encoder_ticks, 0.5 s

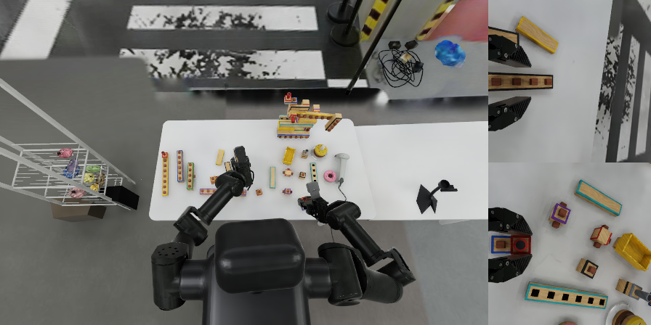R joints 12 -51 15 -116 -60 50 -22, 338 -293 45, 44 11 -89, 26 -97 1, 30. L joints -32 6 -47 -67 58 20 55, 576 50 66, 69 14 -71, 20 -98 0, 48. Camera 47 22 1337, 37 0 -93, -2 -100 -1
2188,1466,2213,729,1366,2613,1801,30,1685,2114,1512,1291,2711,2276,2677,48

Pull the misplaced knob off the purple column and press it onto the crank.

2187,1468,2221,740,1378,2603,1812,0,1685,2114,1512,1291,2711,2276,2677,50
